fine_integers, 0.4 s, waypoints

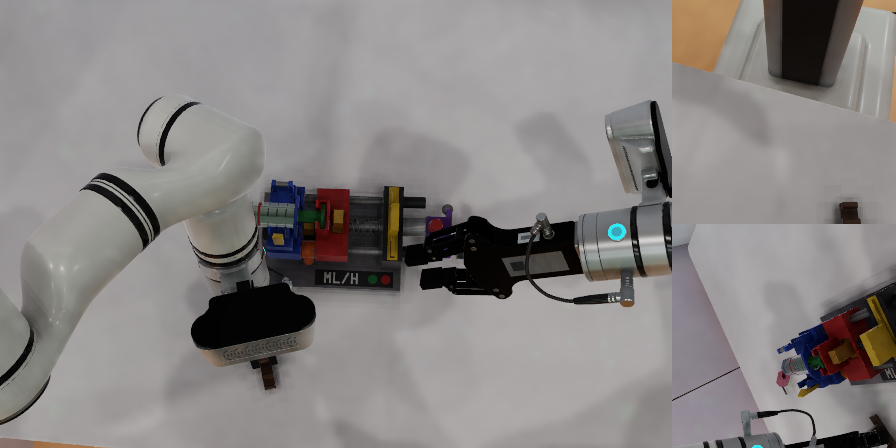R 315 -66 167, -6 88 -47, -42 -45 -79, 29. L 245 89 21, -37 -10 -92, -25 97 0, 12. Camera 158 9 917, 25 1 -97, 4 -100 0
31472,-6641,16679,-20400,4153,3290,2852,24469,8928,2057,3527,-27271,739,1165

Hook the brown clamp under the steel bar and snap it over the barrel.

31488,-6627,16692,-20378,4172,3292,2901,26509,8631,11157,9380,-26382,-338,0
